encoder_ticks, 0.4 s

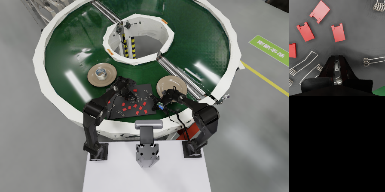R joints 29 99 -56 35 46 50, 255 -66 29, -2 45 -89, 73 62 29, 0. L joints -29 114 -85 1 65 1, 347 119 26, 3 0 -100, 49 87 2, 5. Camera -138 11 997, 46 -2 -89, -4 -100 0
2375,3180,1414,2443,2568,2618,0,1722,3343,1077,2061,2791,2056,5

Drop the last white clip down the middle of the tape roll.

2378,3201,1425,2446,2545,2608,0,1717,3311,1056,2051,2829,2052,0
